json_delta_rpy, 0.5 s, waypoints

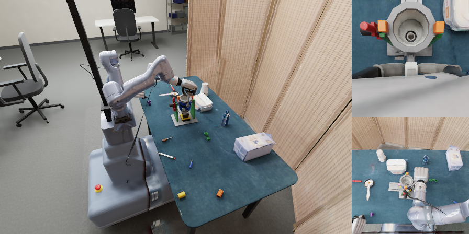R 443 -47 255, 1 28 -96, 100 -4 0, 15, tips -6 111 104, -24 129 132, -28 82 82, -48 88 81, -64 89 70. L 176 385 35, 34 62 -71, 88 -48 1, 35, tips -16 104 110, -2 134 135, 8 89 66, 27 85 67, 45 85 61. Camera 66 -923 873, 24 73 -65, 95 -32 -1

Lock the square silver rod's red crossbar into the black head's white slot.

{"right": {"position": {"x": 0.1, "y": 0.6, "z": -16.7}, "rotation": {"roll": 0.1, "pitch": -1.2, "yaw": 0.0}, "grip": 0.00, "thumb": {"thumb_x": -0.1, "thumb_y": -0.2, "thumb_z": 0.5}, "index": {"index_x": 0.0, "index_y": -0.1, "index_z": 0.0}}, "left": {"position": {"x": 0.0, "y": -0.1, "z": -0.1}, "grip": 0.42, "thumb": {"thumb_x": 0.0, "thumb_y": 0.2, "thumb_z": -0.2}, "index": {"index_x": 0.0, "index_y": -0.7, "index_z": -0.1}, "ring": {"ring_x": 0.0, "ring_y": 0.0, "ring_z": 0.1}}}
